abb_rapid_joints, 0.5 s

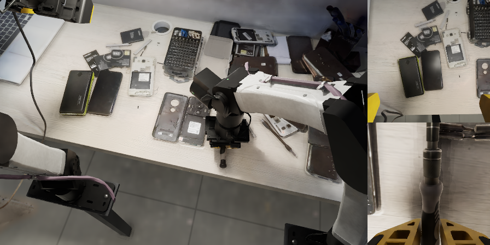R joints 54 113 75 -54 1 45, 199 -29 28, -1 -3 -100, 17 -98 3, 16. L joints 12 78 97 -83 8 12, 282 351 310, 46 -2 -89, -2 -100 2, 94. Camera -121 3 718, 46 11 -88, 23 -97 0
T_ROB_R: MoveAbsJ [54.4,112.9,74.6,-53.8,0.7,44.8], vmax, fine, tool0;
T_ROB_R: g_MoveTo 15.5;
T_ROB_L: MoveAbsJ [12.5,78.0,96.7,-82.6,7.6,12.0], vmax, fine, tool0;
T_ROB_L: g_MoveTo 94.0;

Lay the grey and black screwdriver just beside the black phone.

T_ROB_R: MoveAbsJ [54.7,113.8,73.6,-50.9,0.4,45.9], vmax, fine, tool0;
T_ROB_R: g_MoveTo 8.3;
